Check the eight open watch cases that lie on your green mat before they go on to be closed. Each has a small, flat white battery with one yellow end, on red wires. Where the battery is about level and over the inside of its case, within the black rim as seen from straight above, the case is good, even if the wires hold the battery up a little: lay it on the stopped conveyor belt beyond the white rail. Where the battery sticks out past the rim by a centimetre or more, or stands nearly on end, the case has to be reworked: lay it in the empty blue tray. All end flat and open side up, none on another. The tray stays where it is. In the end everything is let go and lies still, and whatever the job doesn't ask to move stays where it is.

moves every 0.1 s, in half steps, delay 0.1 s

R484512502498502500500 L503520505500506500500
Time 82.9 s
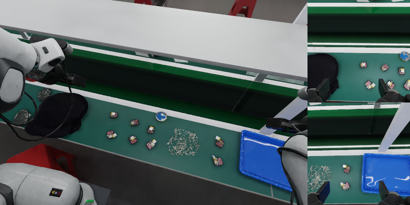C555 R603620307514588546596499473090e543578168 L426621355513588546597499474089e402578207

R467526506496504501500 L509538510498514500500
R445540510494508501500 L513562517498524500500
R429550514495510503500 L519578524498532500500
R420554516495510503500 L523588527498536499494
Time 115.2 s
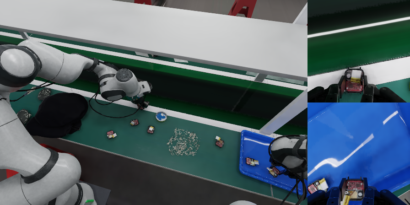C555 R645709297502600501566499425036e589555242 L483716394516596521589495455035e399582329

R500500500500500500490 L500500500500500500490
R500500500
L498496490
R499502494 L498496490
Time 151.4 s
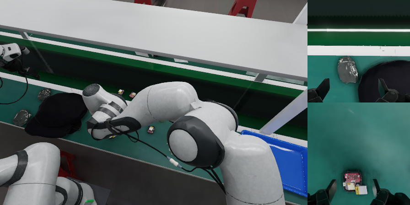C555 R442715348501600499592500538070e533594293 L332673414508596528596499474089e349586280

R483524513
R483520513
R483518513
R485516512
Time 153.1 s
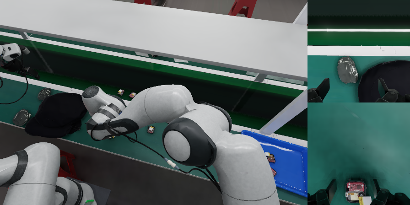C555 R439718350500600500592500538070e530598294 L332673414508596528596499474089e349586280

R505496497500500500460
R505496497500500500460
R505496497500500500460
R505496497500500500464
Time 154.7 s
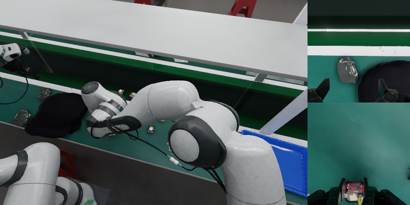C555 R445707351501600502592499540036e537589291 L332673414508596528596499474089e349586280

R595466478494490500490
R598480473494490501490
R594488474495490503490
R588492473495490505490
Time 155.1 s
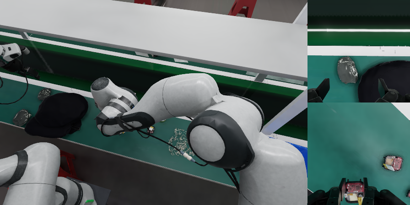C555 R459704349503600501590497544036e544582289 L332673414508596528596499474089e349586280

R587492476495490505490
R583490477496490507490e542446460
R581488479496488507490e539448457
R582486483498488507490
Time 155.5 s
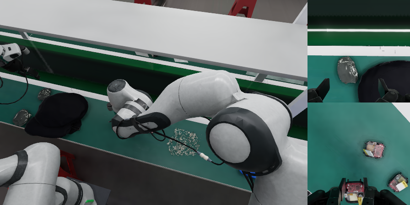C555 R476705346503600499586498550036e553574284 L332673414508596528596499474089e349586280

R583484487500488506490
R584484489500488506490
R581484487500488506490
R579482488500488506490
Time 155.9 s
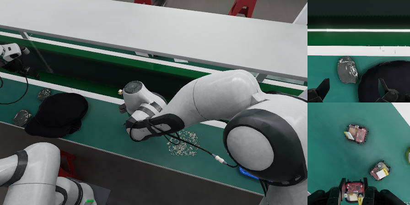C555 R489705345503600499583498556036e558569280 L332673414508596528596499474089e349586280

R578482488500488506490
R576480491502488508490
R575480493502488508490
R575480495502488508490
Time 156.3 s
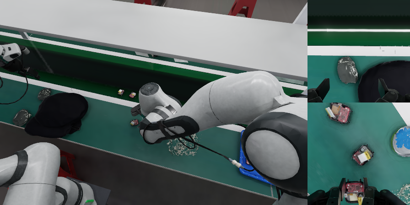C555 R504706342503600499579498561036e564565275 L332673414508596528596499474089e349586280

R576478497501488506490
R576478499502488508490
R575478502504486507490
R575478502504486507490e501470448
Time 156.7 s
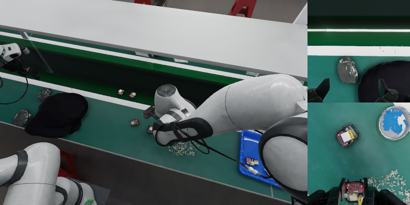C555 R521706339503600497574500568036e568561268 L332673414508596528596499474089e349586280

R575478503505486505490
R574476506505486505490
R577476509507486504490
R579476511507486504490
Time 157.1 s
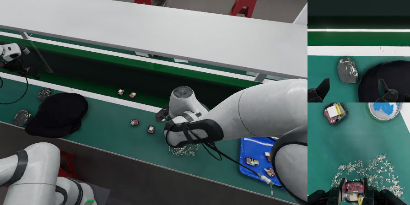C555 R533706337503600497569501573036e570558263 L332673414508596528596499474089e349586280

R580476513507488504490
R578476513508488506490
R576476514508486506490
R576476516507486504490
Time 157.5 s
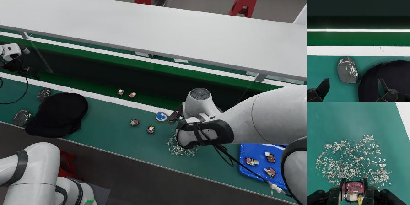C555 R550706335502600496563502578036e571556258 L332673414508596528596499474089e349586280

R578476515507486504490
R577476518507486504490
R577476519509486504490
R580478521509486504490
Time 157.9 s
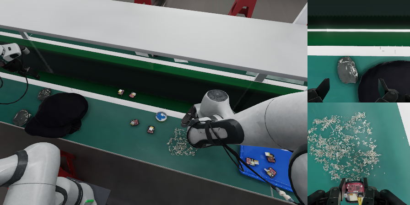C555 R562706333502600496557502582036e572555255 L332673414508596528596499474089e349586280

R582478520509486504490
R584478522509486504490
R586478521509486502490
R586478523509488502490
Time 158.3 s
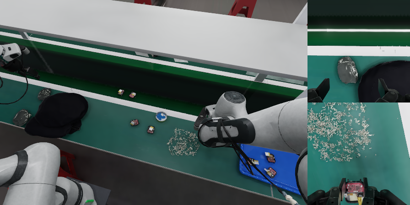C555 R576706331501600496551503586036e574554253 L332673414508596528596499474089e349586280

R586478523509488502490
R589478525509488502490
R589478527509486502490
R592478528509486502490
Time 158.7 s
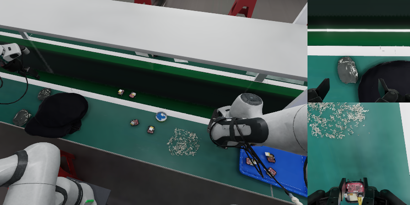C555 R590706328501600496546503589036e577554251 L332673414508596528596499474089e349586280

R593478532509486502490
R596478535509488502490
R598478537509488502490
R598482537509488502490
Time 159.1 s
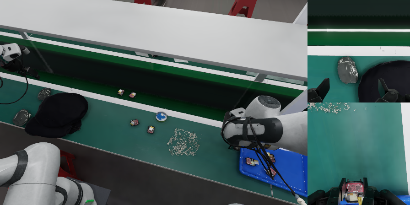C555 R603705326501600497541503591036e580554250 L332673414508596528596499474089e349586280

R600490536507486502490
R600498536507486502490
R592514538505488505490e566526524
R582524539505490505490e571532529
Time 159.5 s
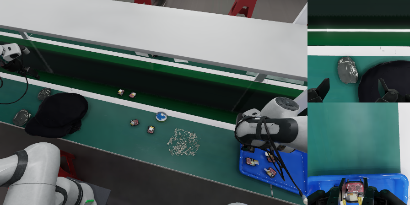C555 R617704324503600498536501593036e584555249 L332673414508596528596499474089e349586280

R569530542505492505490
R547536548505492505490
R532536552505494503490
R524536552507494502490
